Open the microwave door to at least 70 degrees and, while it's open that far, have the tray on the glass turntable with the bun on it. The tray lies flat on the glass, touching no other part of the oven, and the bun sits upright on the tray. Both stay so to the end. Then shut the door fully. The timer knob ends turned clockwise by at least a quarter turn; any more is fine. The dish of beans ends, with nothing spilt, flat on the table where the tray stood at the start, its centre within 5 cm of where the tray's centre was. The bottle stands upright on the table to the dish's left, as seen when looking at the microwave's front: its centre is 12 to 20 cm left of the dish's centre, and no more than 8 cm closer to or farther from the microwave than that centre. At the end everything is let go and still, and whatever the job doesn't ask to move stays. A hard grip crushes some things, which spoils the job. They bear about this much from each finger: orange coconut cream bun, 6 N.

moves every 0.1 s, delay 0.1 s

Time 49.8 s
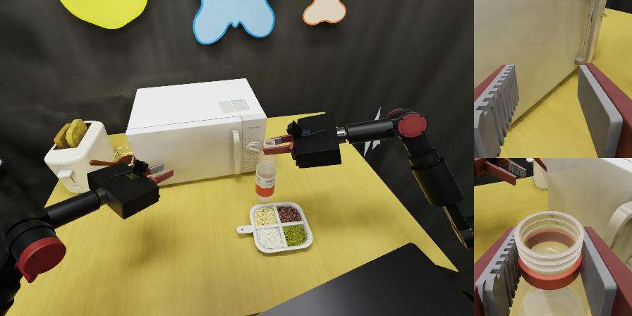C544 R515596354409536520522500598028e625616309 L451613355556532576580500441032e384624241 E480543

R463505453500497501490
R462506454501497501490
R461508454501497500490
R460508456e460518499
R468513466500498500490e469518490
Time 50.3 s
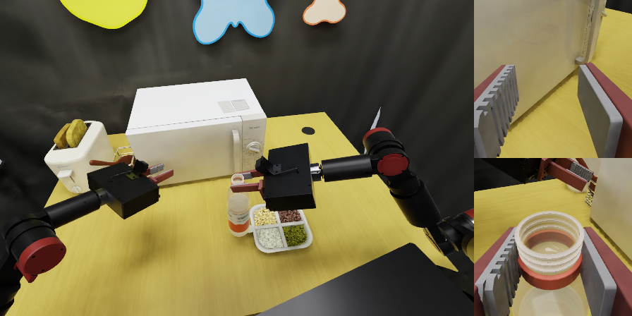C544 R495600329408536516517500599028e614623308 L451613355556532576580500441032e384624241 E480543

R476518474
R487520486
R496519495
R500515500
R500511500
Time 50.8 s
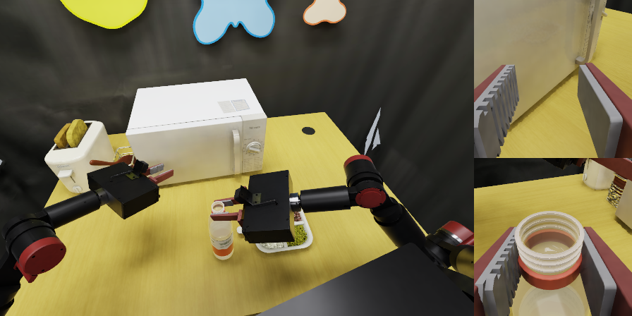C544 R486609319408536514515500599028e607629302 L451613355556532576580500441032e384624241 E480543

R500504500
hold
hold
hold
R500500500500499500507
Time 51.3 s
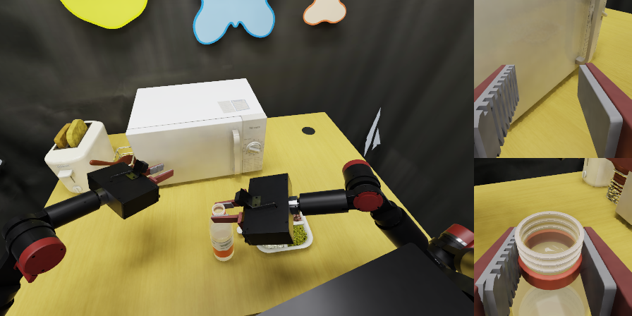C544 R486611319407535514515500599028e609630300 L451613355556532576580500441032e384624241 E480543

hold
R500499500500500500514
R501499500500500500512
R501500500500500500520
R501500500500500500515
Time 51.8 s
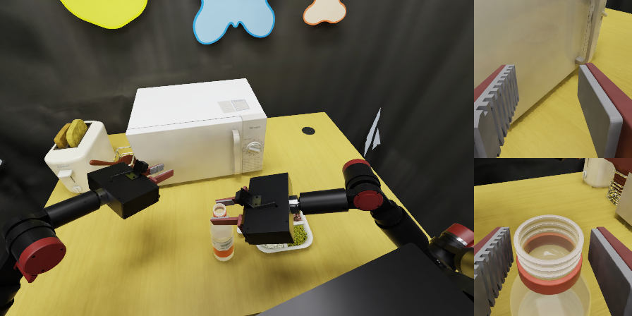C544 R486611319407535514515500599045e610629300 L451613355556532576580500441032e384624241 E480543

R509494498500500500508
R518489497
R530484496
R538479494
R534481495
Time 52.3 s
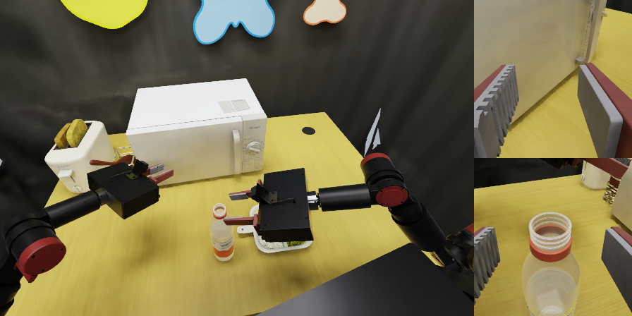C544 R496605318407535514515500599056e617626300 L451613355556532576580500441032e384624241 E480543

R527486496
R514493499
R503499499
hold
hold
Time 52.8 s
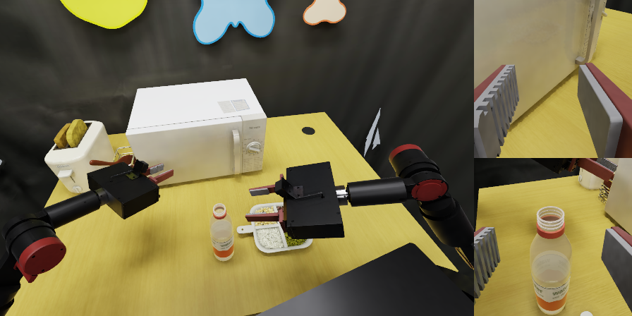C544 R505600317407535514515500599056e626622300 L451613355556532576580500441032e384624241 E480543

hold
hold
hold
hold
hold
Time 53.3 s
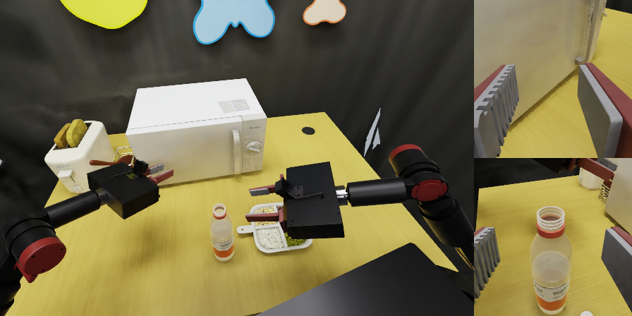C544 R505600317407535514515500599056e626622300 L451613355556532576580500441032e384624241 E480543

hold
hold
hold
hold
hold
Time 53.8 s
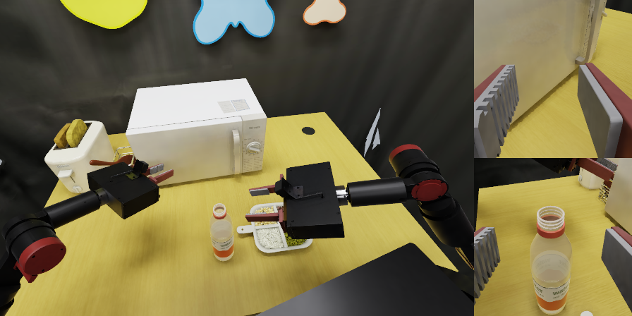C544 R505600317407535514515500599056e626622300 L451613355556532576580500441032e384624241 E480543

done
